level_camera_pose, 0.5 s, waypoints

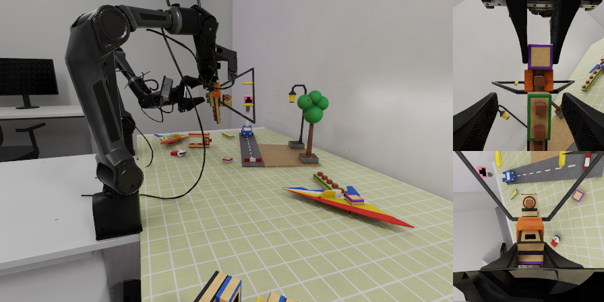R -54 19 857, 4 65 76, -1 76 -65, 31. L -88 46 910, 95 -19 -26, -2 76 -65, 72. Camera 319, 0 28 96, 100 -1 0
R487505464504565576499576435031 L478512478595481474498576435072

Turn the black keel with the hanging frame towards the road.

R493509456512562578465576445000 L475532501595532494475558422073
